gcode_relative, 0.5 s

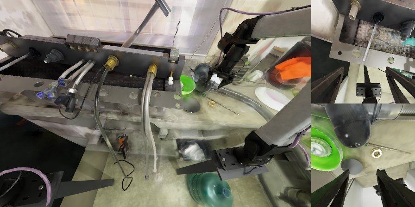R 336 -395 128, -3 6 -100, -56 -83 -3, 59. L 271 442 314, 45 -1 -89, 1 -100 2, 90. Camera -17 -15 463, 59 -13 -80, -13 -99 6

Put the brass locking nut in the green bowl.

T1 G91 G1 X-32.1 Y-21.2 Z-47.5 A-1.0 B2.2 C-6.9 S64.1
